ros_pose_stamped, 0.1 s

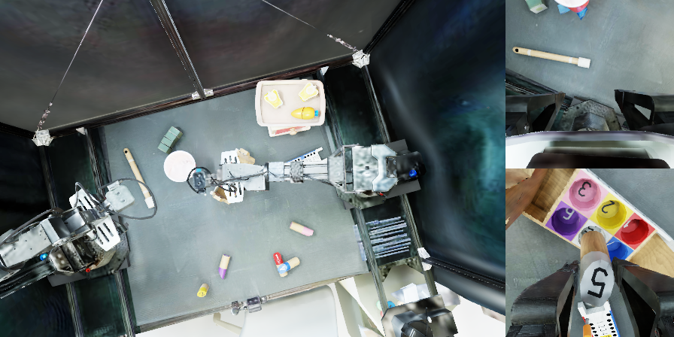R 103 -47 94, 0 0 -100, 99 -12 0, 25. L 77 279 253, 5 -9 -99, -92 -39 -1, 60. Camera 41 -83 1002, 9 -3 -100, -25 -97 0
right_pose: {position: {x: 0.1032, y: -0.0465, z: 0.0937}, orientation: {x: 0.749, y: 0.663, z: 0.001, w: 0.001}}
right_gripper: {position: 0.0250}
left_pose: {position: {x: 0.0771, y: 0.2786, z: 0.2530}, orientation: {x: 0.833, y: -0.551, z: 0.046, w: 0.024}}
left_gripper: {position: 0.0602}

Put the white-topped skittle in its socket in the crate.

right_pose: {position: {x: 0.1023, y: -0.0461, z: 0.0884}, orientation: {x: 0.749, y: 0.663, z: 0.001, w: 0.001}}
right_gripper: {position: 0.0002}
left_pose: {position: {x: 0.0771, y: 0.2787, z: 0.2529}, orientation: {x: 0.833, y: -0.550, z: 0.046, w: 0.023}}
